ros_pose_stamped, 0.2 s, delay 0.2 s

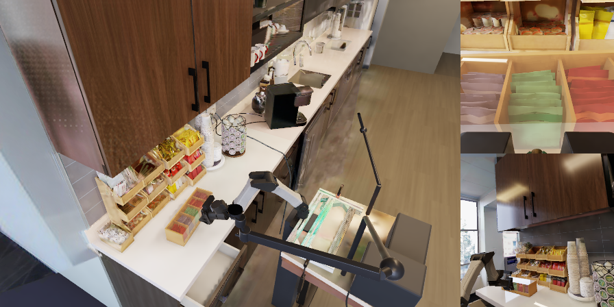R 485 304 40, 91 17 -38, 17 -99 -4, 9. Camera -288 1159 1369, 45 -67 -60, -83 -56 0
pose: {position: {x: 0.4847, y: 0.3042, z: 0.0404}, orientation: {x: -0.828, y: -0.059, z: -0.555, w: 0.062}}
gripper: {position: 0.0094}

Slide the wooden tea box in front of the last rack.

pose: {position: {x: 0.4581, y: 0.2152, z: 0.0369}, orientation: {x: -0.836, y: -0.050, z: -0.546, w: 0.027}}
gripper: {position: 0.0000}
